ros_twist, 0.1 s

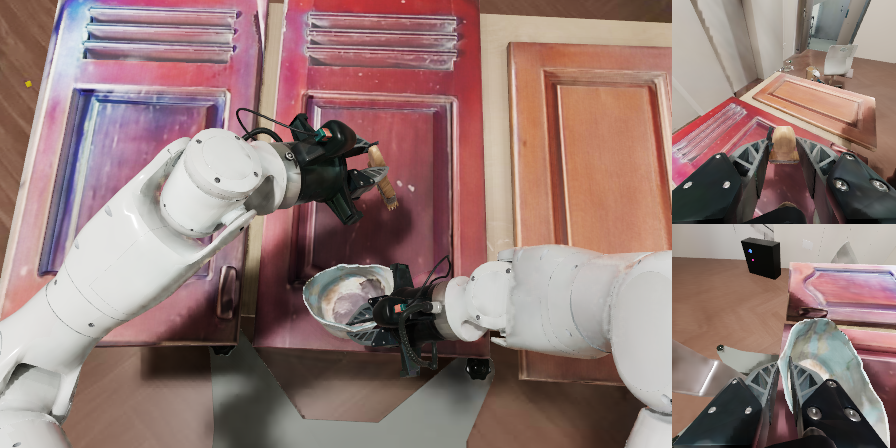R 294 7 126, -14 69 -71, 98 18 -1, 8. L 489 14 268, 43 -67 -60, -83 -55 2, 27. Camera 176 27 1001, 29 3 -96, 11 -99 0

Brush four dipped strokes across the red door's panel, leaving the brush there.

right_twist: {linear: {x: 0.000, y: 0.000, z: 0.000}, angular: {x: 0.00, y: 0.00, z: 0.00}}
right_gripper: {position: 0.004}
left_twist: {linear: {x: -0.178, y: 0.164, z: 0.122}, angular: {x: 0.33, y: 0.14, z: -0.44}}
left_gripper: {position: 0.000}
